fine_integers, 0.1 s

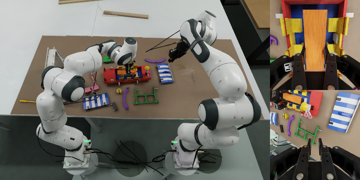R 469 -254 280, -13 38 -92, 35 -85 -40, 19. L 514 40 63, 0 9 -100, 99 11 1, 38. Camera -189 -7 1126, 46 -1 -89, 0 -100 2
46902,-25434,27991,-26816,-5261,773,1930,51410,3962,6314,-20484,-22906,-1037,3834

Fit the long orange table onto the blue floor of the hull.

46897,-25414,28010,-26800,-5261,776,1902,51432,3782,5977,-20373,-22990,-940,18
